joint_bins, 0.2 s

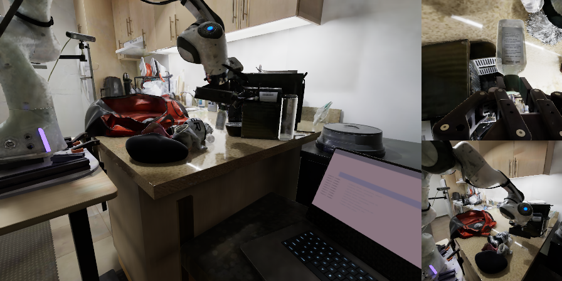R joints -45 26 16 -116 64 141 -110, 616 -229 156, 58 42 -70, -48 87 12, 25. Camera 2 -862 247, 63 73 -27, 76 -65 0

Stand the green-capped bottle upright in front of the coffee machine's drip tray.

124 136 134 131 134 121 99 1
